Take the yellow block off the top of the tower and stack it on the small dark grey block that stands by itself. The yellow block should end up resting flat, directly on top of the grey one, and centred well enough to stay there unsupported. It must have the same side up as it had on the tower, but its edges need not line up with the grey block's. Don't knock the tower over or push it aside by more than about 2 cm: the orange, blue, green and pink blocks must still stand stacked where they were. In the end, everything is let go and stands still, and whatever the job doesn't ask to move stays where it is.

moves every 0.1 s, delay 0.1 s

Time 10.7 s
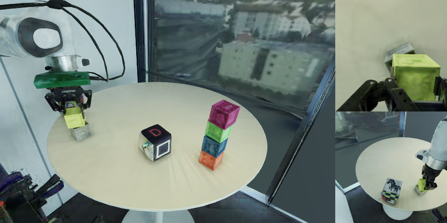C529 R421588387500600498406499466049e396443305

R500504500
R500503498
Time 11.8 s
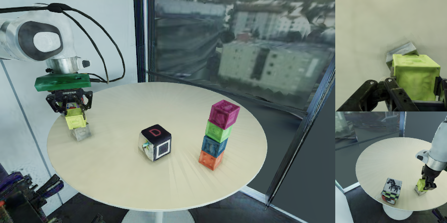C529 R421589388500600500406500466049e397443306

R499497499500500500539
R499496500500500500531
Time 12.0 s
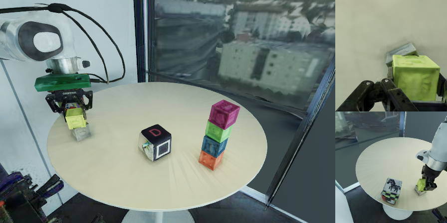C529 R421589387500600500406500467060e397443306

R499486501500499500523
R499476502500499500515
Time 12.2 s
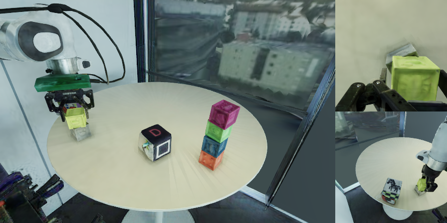C529 R421589387500600500406500467077e397443306

R498460501500499500506
R498448499
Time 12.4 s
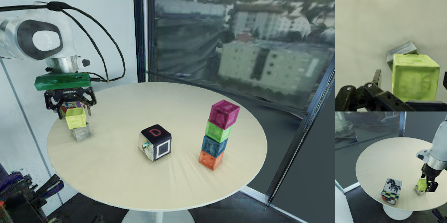C529 R421587388500600500406500466088e396442304

R498445499
R498447499
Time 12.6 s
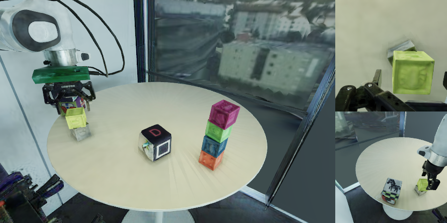C529 R422581388500600501406500466088e394441300

R497463499
R497478499
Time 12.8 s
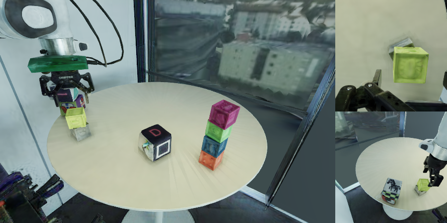C529 R422574388501600501406501466088e391440295

R497489500
R497495500
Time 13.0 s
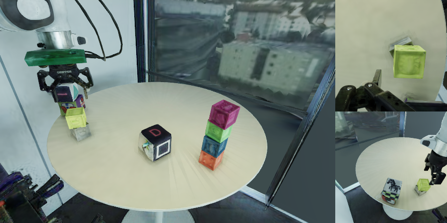C529 R422571388501600502406502466088e390439293

R497496500
R497496502
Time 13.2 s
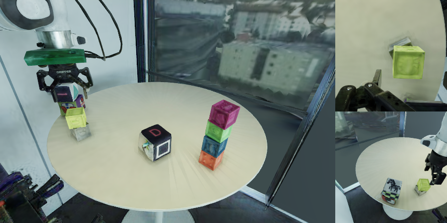C529 R421571387501600501406501466088e390439292

R498496503
R499497503
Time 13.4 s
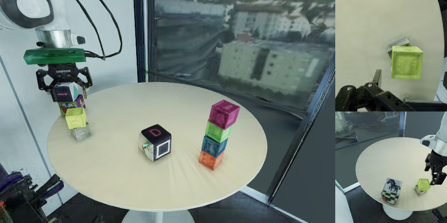C529 R421570387500600500406500466088e390439292

R500499502
hold
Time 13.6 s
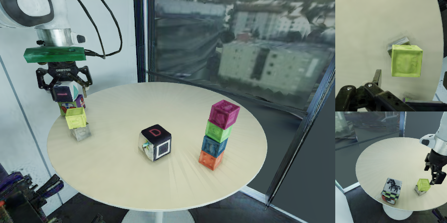C529 R421570387500600500406500466088e390439292

hold
hold
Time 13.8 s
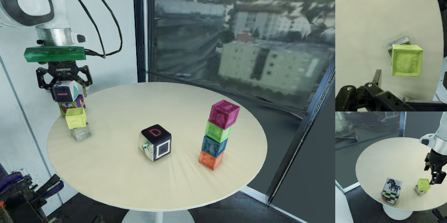C529 R421570388500600500406500466088e390439292

hold
hold
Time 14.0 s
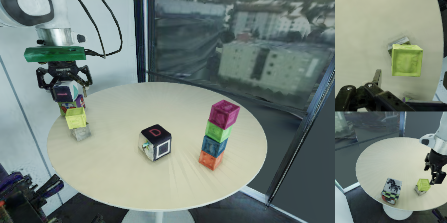C529 R421570388500600500406500466088e390439292

hold
hold
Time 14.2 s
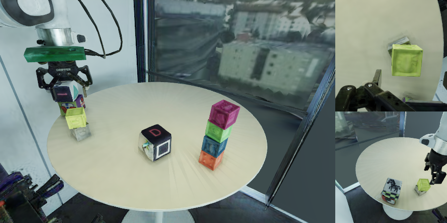C529 R421570388500600500406500466088e390439293

hold
hold
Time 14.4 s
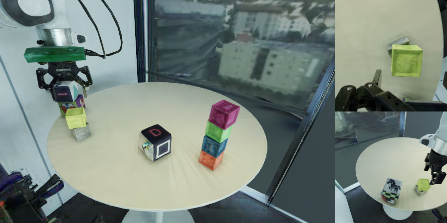C529 R421570388500600500406500466088e390439293

hold
hold
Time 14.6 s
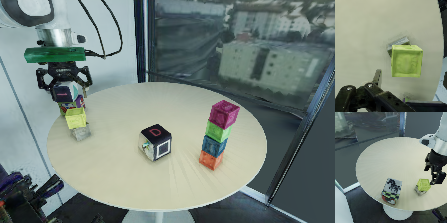C529 R421570387500600499406500466088e390439293

hold
hold
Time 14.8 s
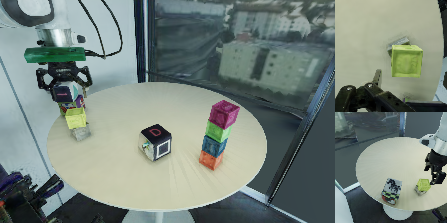C529 R421570387500600499406500466088e390439293

done
